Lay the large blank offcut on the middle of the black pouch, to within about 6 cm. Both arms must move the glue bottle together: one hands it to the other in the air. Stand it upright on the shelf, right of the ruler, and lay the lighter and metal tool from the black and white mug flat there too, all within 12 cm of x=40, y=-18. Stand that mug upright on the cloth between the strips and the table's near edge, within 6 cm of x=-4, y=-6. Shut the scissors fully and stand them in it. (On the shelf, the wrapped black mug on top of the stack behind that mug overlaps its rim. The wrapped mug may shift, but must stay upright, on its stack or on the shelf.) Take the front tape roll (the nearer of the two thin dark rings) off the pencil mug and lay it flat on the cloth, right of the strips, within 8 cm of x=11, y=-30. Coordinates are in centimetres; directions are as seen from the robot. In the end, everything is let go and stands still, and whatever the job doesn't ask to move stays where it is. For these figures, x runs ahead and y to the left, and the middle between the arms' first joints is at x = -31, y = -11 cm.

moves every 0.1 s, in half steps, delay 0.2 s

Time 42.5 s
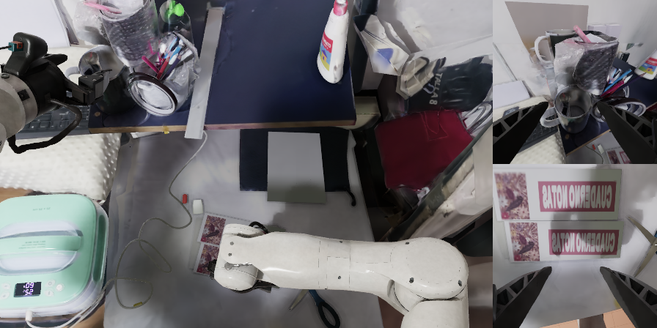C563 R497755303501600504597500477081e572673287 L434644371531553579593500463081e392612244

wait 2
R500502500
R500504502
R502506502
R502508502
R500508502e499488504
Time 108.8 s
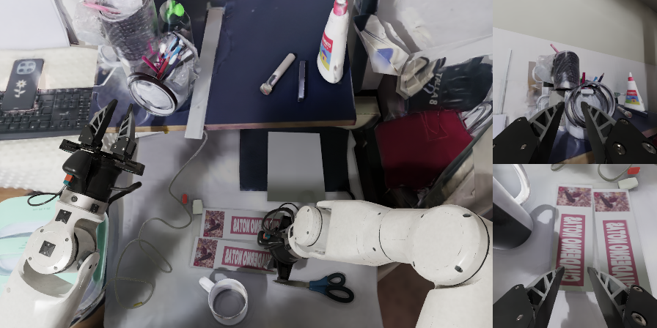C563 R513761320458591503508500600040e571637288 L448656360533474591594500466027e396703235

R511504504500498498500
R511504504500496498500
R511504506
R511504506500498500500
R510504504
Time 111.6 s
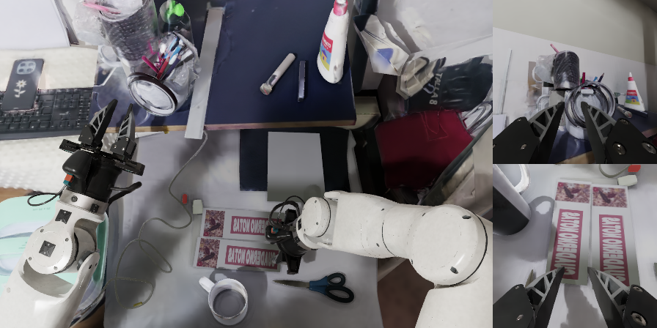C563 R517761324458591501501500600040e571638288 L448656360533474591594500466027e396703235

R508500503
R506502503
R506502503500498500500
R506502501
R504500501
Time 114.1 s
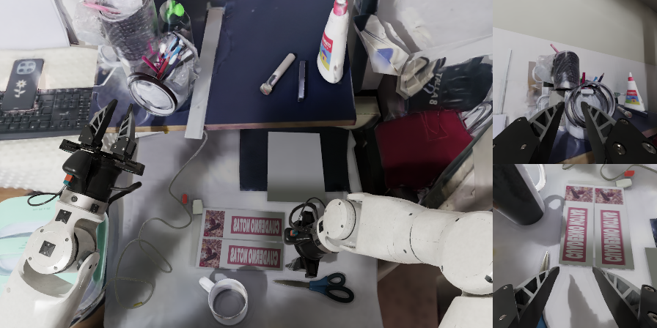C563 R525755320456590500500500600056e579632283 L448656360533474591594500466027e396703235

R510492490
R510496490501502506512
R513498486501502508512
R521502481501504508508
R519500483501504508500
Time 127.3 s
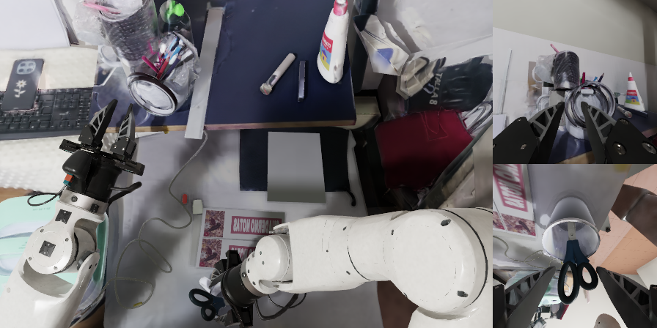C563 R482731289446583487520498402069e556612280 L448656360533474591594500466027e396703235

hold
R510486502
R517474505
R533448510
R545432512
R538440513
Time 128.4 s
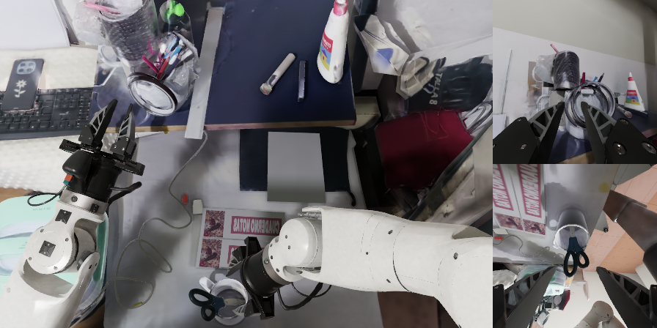C563 R491717291446584488519498402069e565602269 L448656360533474591594500466027e396703235

hold
R515498507e507498495
R552490527505502495500e524490478
R602476556512506490500e546480455
R647464568516510487500e566476432
R681460559515514486500e578480414
R695460535511516486500e583488403
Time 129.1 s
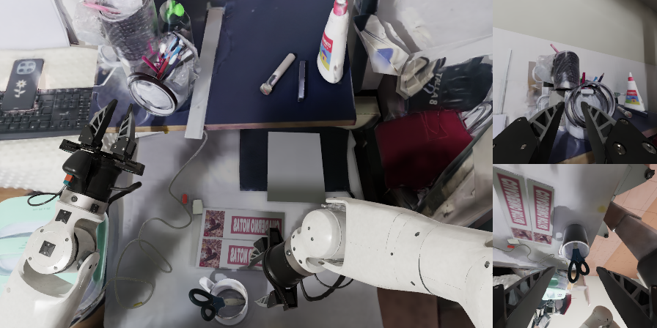C563 R506714297451587492518501402069e572600263 L448656360533474591594500466027e396703235

R695468509506516487500e584502397
R679478484502514490500e580514400
R654494463497512493500e570526410
R619504455494510497500e557530425
R582508459494506499500e542528444
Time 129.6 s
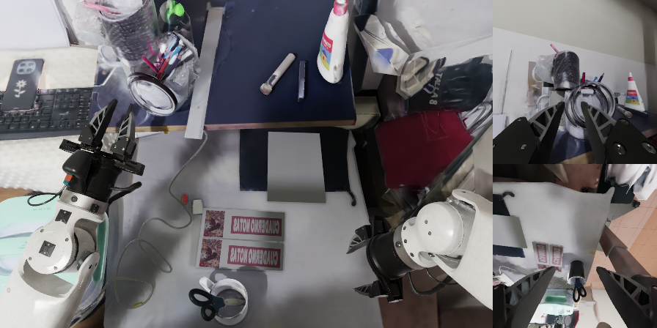C563 R553708299462592500509503400069e591600240 L448656360533474591594500466027e396703235

R547506474e524518466
R518502491e511508486
hold
hold
hold
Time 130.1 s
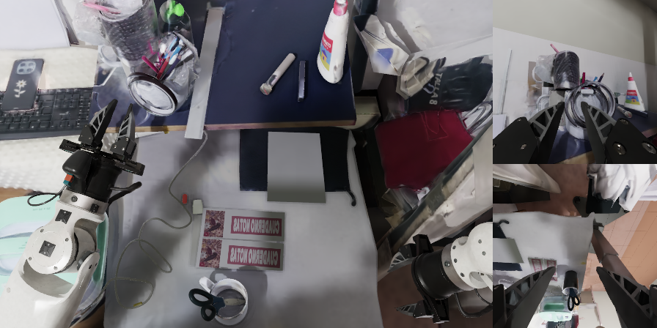C563 R568710292463593498505500400069e599605229 L448656360533474591594500466027e396703235

hold
L502500502500500500496
L501500504
L504500511
L506500515
L507502519
L507502519
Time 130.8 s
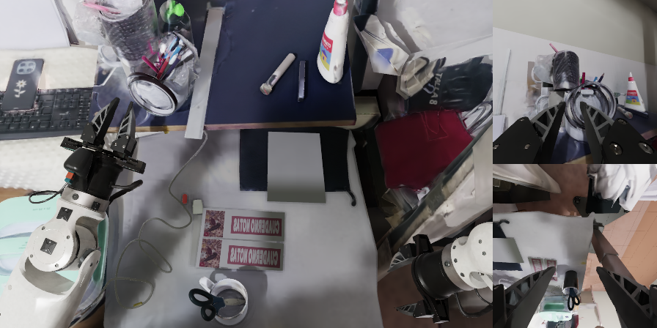C563 R568709292463593498505500400069e599605229 L448656361534474591594500465024e397703237

L507502519
L507500521
L507502519
L507502517502500498500
L506502513
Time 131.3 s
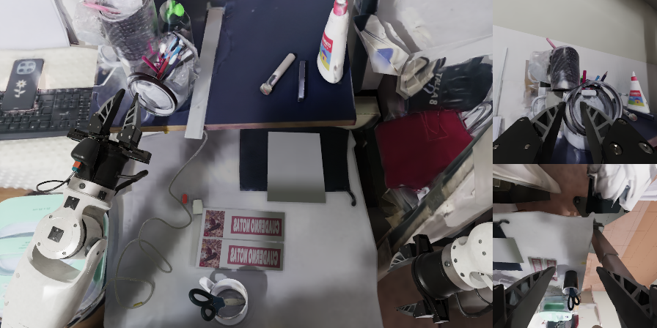C563 R568709292463593498505500400069e599605229 L450656366533474591594500465024e398704241

L504502511
L501500504500500500475
L502500502500500500475
L502498500500500500488
L502498500500500500493
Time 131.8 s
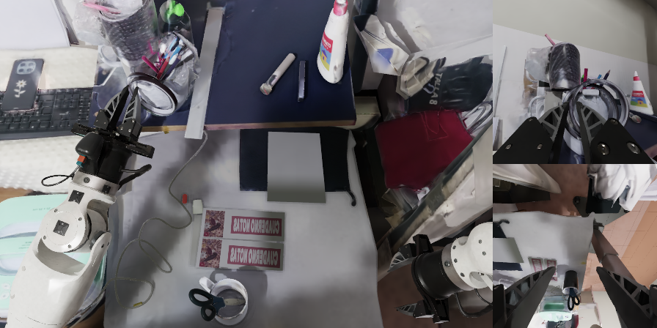C563 R568709292463593498505500400069e599605229 L451656368533473591594500466009e400704244

L500500500500500500493
L500500500500500500493
L500498500
L500494500
L500486500
L500480500
L500478498
L498476500
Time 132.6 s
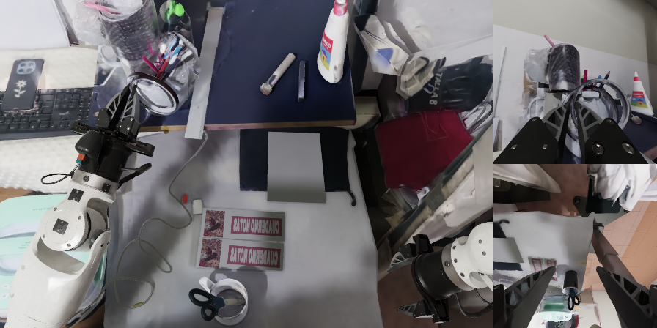C563 R568709292463593498505500400069e599605229 L451655368533474591594500466007e400704245

L498482500
L498486500
L497492493
L496494489
L495494481
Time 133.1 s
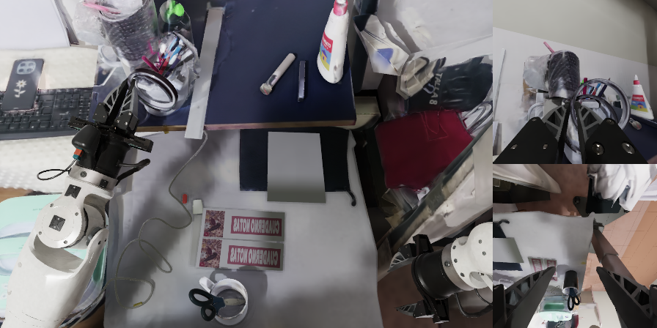C563 R568709292463593498505500400069e599605229 L451651368533473591594500466007e400703246

L496492475
L497490479
L511474473498500502493
L525458462496500501493
L539434452498500502493
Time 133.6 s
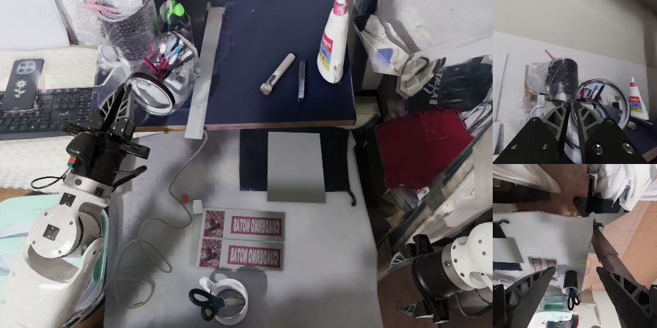C563 R568709292463593498505500400069e599605229 L451649364533474591594500466007e398703244

L545430453495500503493
L539442462
L529460472
L514484488
L505492495
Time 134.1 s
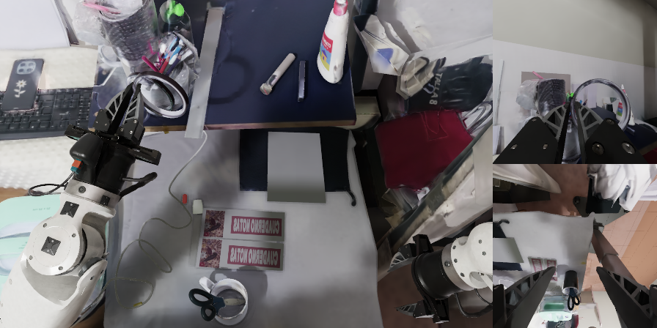C563 R568709292463593498505500400069e599605229 L459636354533478592594500467007e400702250

hold
hold
L508506503496502497493e501500504
L525524508487508492493e508502512
L550550517476514484493e515504521
L576574521467518480493e522504528
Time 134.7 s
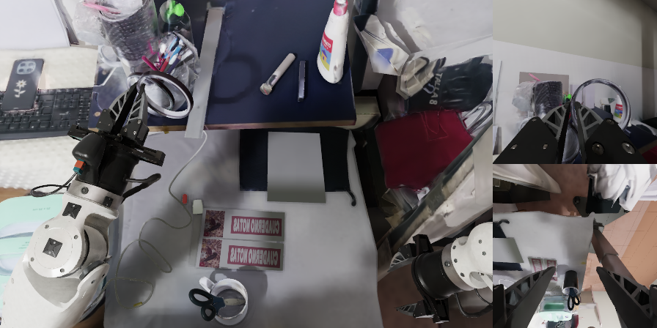C563 R568709292463593498505500400069e599605229 L461636354534480592594498465007e401702252

L599592517459520479493e528504537
L615604505452522482493e532502540
L627612491449526487493e533498542
L628612477449526491493e533496542
L615608467452522498493e532494538
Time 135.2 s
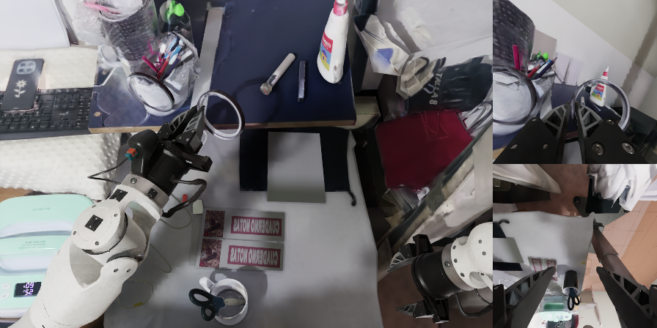C563 R568709292463593498505500400069e599605229 L485658356549505587583468455007e407702260

L598594460461520503493e527494533
L573572464471516505493e520494524
L542544477481508503493e514496515
L515516492492502501493e505498507
hold
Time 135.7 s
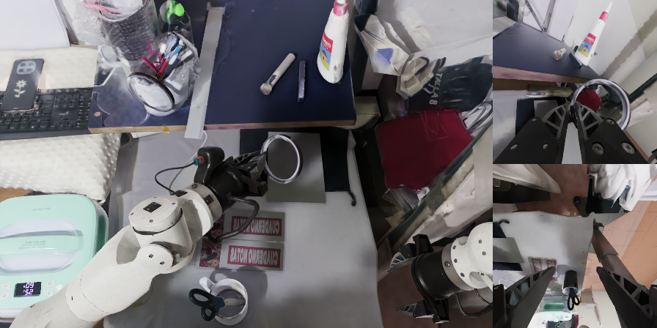C563 R568709292463593498505500400069e599605229 L510681347563534570575451456007e414701268

hold
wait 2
L508508499498502500493e504500503
L531534497489506502493e514498513
L564568491477512506493e532496528
L590598483468516511493e548492539
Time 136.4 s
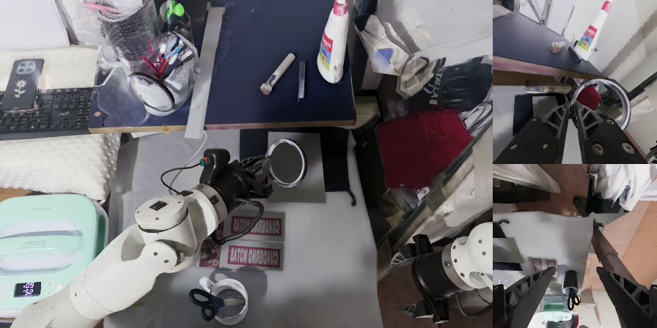C563 R568709292463593498505500400069e599605229 L513684347564537568575450456007e416701270

L606624471463520516493e561486547
L613644456459522526493e573478551
L605656445462520534493e582470555
L585660441467520541493e587460551
L556660447472516548493e588452545
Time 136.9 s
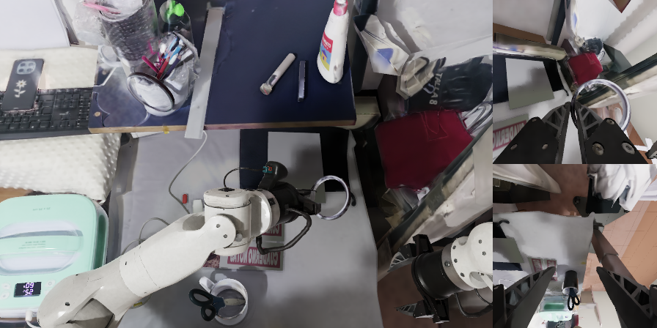C563 R568709292463593498505500400069e599605229 L538713338566563541575448460007e430697280

L522646463479510553493e589446539
L492626486489504553493e584444531
L467600513498500550494e575446523
L454572531502496545494e566450515
L454544541506494538494e555456509
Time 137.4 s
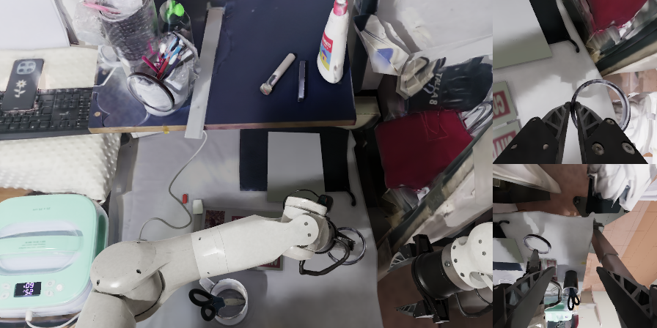C563 R568709292463593498505500400069e599605229 L548750327535592519588475460007e452685290

L461524540507494528494e542468505
L473510528507498517494e524482502
L488504512503500507494e508492501
hold
hold
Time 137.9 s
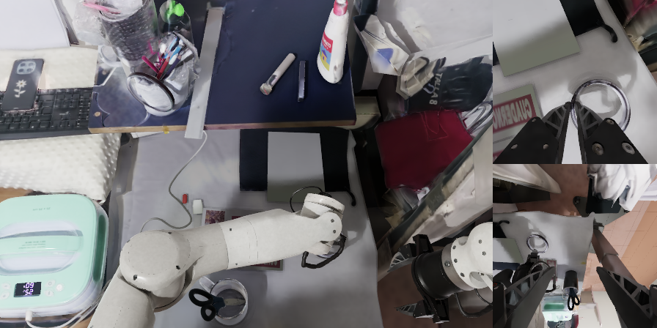C563 R568709292463593498505500400069e599605229 L539758334510597524593500462007e463677292

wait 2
L500504498
L500506500
L500512500
L500518498
L498518498
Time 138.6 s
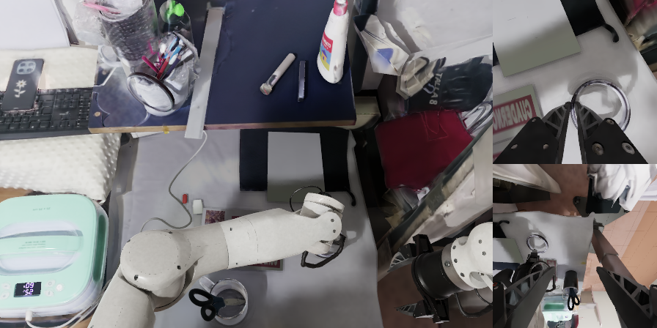C563 R568709292463593498505500400069e599605229 L539759334510597524593499462007e463677292

L498512500
L500506500500500500516
L500504498500500500516
L500502498500500500512
hold
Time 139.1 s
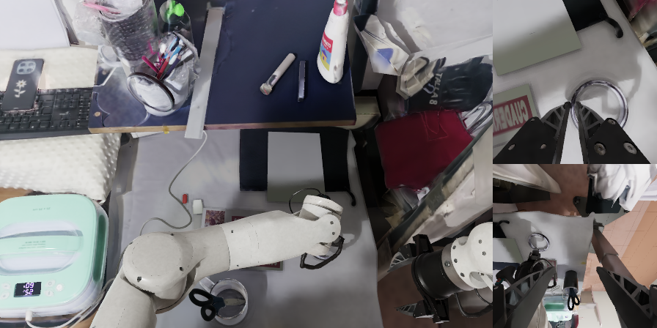C563 R568709292463593498505500400069e599605229 L539761334510597524593499462014e464678291

hold
hold
hold
L500486500502500500510
L498470500502500500510
L492438499505502497540
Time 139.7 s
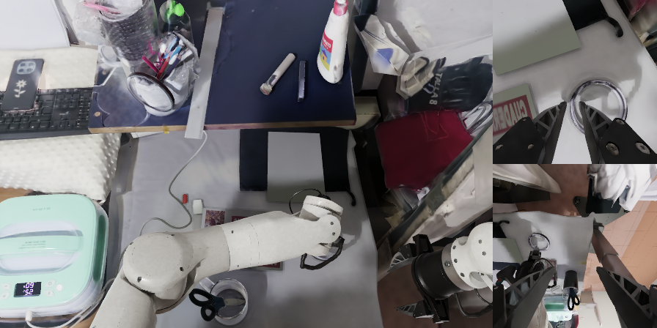C563 R568709292463593498505500400069e599605229 L539761334510597524593500462023e463677292

L484416499509504495535
L477408494515508492539
L474410487518510491522
L477432490513508494511
L489450492509508495500
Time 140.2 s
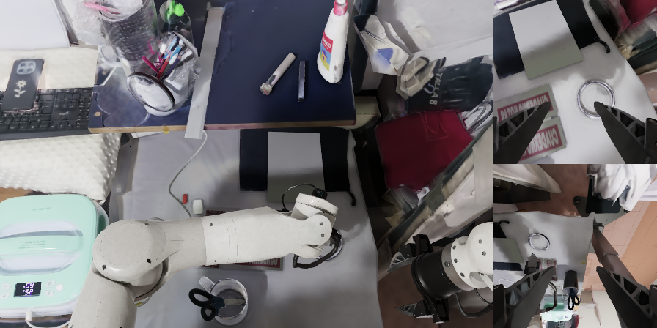C563 R568709292463593498505500400069e599605229 L534745333514594531591500459076e453672295

L495476495505504497500
L498490502
Le502490502
Le502490502
hold
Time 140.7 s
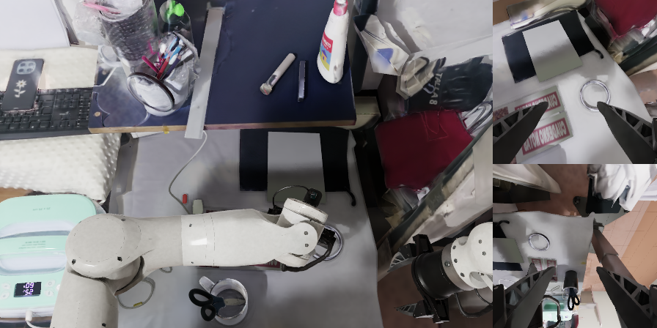C563 R568709292463593498505500400069e599605229 L532737332518592536590500456081e445668296

hold
hold
hold
hold
hold
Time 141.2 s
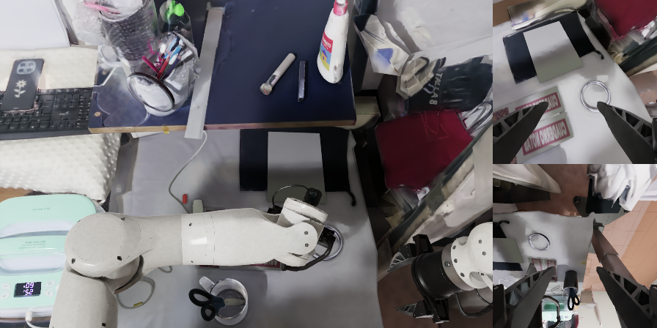C563 R568709292463593498505500400069e599605229 L532737332518592536590500456081e445667296

hold
hold
hold
hold
hold
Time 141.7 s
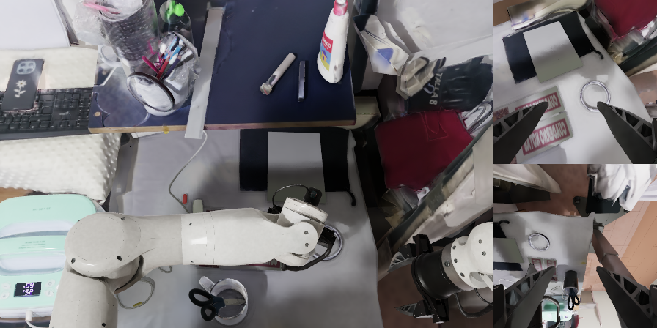C563 R568709292463593498505500400069e599605229 L532737332518592536590500456081e445667296

hold
hold
hold
hold
hold
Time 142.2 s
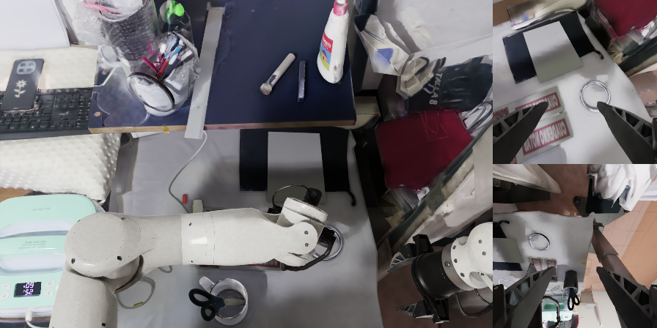C563 R568709292463593498505500400069e599605229 L532737332518592536590500456081e445667296

done
